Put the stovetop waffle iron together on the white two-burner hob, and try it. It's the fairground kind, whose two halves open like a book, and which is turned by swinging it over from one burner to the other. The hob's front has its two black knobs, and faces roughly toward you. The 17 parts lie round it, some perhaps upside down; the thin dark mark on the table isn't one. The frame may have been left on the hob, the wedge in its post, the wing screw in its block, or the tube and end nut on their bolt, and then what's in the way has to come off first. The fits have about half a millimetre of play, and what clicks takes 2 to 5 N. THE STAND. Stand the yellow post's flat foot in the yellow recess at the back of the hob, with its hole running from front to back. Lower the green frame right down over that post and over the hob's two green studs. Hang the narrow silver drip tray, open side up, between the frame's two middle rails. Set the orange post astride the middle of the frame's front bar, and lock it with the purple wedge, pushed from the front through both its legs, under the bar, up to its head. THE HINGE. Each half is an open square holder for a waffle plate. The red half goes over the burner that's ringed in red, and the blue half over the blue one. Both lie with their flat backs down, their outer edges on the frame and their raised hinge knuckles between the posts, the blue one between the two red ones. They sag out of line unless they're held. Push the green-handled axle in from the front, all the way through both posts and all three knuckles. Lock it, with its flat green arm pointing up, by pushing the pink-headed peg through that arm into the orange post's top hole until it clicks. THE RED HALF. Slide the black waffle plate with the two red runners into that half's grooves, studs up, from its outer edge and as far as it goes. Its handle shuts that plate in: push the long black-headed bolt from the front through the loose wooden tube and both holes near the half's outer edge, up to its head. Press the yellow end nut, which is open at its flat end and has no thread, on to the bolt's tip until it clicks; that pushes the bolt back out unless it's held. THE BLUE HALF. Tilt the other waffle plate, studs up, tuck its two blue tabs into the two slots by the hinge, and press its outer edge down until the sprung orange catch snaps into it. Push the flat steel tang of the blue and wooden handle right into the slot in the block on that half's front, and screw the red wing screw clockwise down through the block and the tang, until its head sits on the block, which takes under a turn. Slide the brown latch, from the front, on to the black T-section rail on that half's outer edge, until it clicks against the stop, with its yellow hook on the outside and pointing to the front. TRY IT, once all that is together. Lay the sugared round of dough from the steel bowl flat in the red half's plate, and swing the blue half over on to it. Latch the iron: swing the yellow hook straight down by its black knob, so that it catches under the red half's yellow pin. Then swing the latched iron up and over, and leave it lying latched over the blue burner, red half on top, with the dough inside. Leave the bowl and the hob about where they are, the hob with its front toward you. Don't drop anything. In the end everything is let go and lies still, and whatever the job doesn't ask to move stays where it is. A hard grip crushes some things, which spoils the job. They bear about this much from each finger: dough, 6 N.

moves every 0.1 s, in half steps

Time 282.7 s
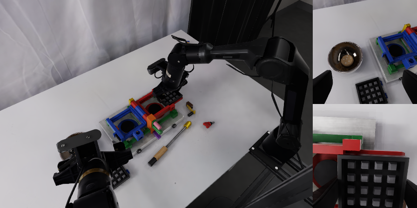C552 R511657382489599512577501564084 L460619305471564571593503536093

R535490526506500495490
R538490529508500493490
R542488531506500492490
R544488535506500492490
R547486538508500493490
